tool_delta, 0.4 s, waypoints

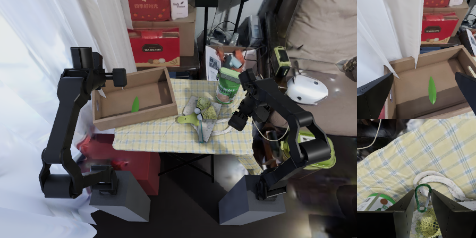R 257 797 474, -6 99 14, -56 8 -82, 20. L -276 608 542, 2 64 76, 100 -2 -1, 85. Camera 887, -1 87 50, 100 1 0

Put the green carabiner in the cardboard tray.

R422534486514478434497 L500501500500500500500
